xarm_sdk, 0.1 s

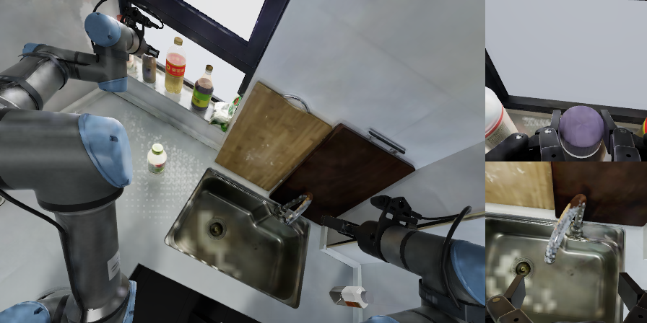R 377 -338 258, 45 0 -89, -1 -100 0, 88. L 885 436 147, 82 -1 -57, -1 -100 0, 39. Camera 141 74 695, 58 -19 -79, 20 -91 37
right.set_servo_cartesian([376.5, -338.4, 258.4, -179.7, -26.7, -0.8])
right.set_gripper_position(850)
left.set_servo_cartesian([885.0, 435.6, 147.2, -179.6, -55.0, -1.2])
left.set_gripper_position(378)

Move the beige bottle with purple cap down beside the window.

left.set_servo_cartesian([883.5, 434.7, 153.3, -179.6, -55.0, -1.1])
left.set_gripper_position(2)
